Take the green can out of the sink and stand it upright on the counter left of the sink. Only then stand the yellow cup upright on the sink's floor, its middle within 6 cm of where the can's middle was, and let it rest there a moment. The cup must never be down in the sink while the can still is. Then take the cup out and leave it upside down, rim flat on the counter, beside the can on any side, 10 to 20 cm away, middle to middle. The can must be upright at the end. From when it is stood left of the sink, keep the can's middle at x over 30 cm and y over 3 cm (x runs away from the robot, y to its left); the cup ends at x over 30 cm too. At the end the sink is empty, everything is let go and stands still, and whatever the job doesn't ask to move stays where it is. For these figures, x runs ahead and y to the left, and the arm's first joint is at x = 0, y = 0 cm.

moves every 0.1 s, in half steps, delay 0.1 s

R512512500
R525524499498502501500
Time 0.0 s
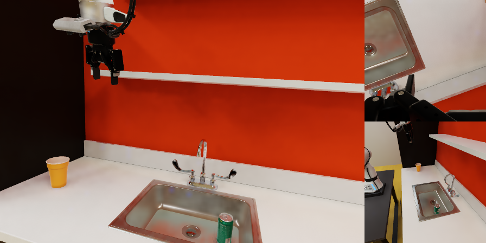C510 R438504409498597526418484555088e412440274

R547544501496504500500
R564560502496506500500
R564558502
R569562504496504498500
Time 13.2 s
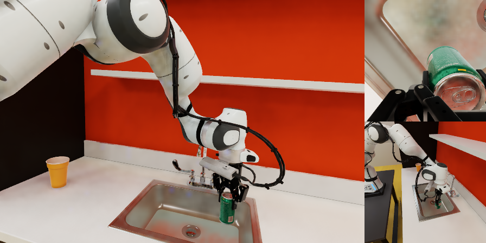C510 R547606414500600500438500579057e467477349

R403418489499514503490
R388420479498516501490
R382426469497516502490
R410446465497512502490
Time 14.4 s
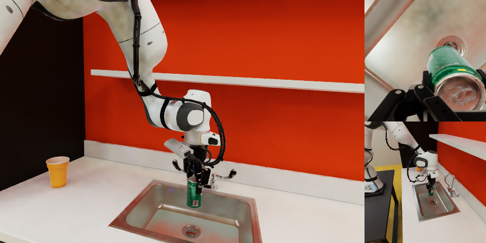C510 R514593415500600500453500588057e449458343

R415480469500510500490
R413480470500512500490
R401480470500514500490
R421480472500510500490
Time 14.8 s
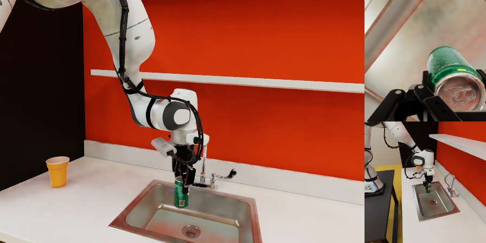C510 R502593414499600500458500591057e444454341

R417480472500510500490
R414480472502512499490
R404480470502514499490
R423482471502510499490
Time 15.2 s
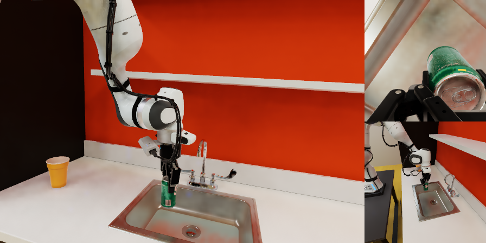C510 R490593413499600499463500593057e440451339

R418480471500510500490
R417480472500510500490
R407480471502512499490
R425480474502510499490
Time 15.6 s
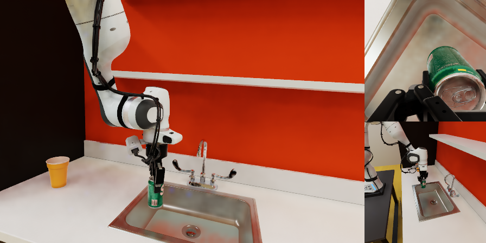C510 R477593412500600499469501595057e435449337

R419480473502510499490
R417480472503512501490
R406482474503514501490
R425482474501510502490
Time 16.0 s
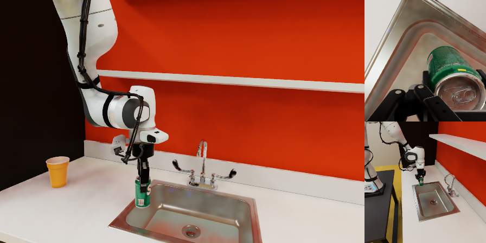C510 R468593411500600499473501596057e431447335

R419482476501510502490
R415482478501510502490
R405482477503512501490
R422482478503510501490
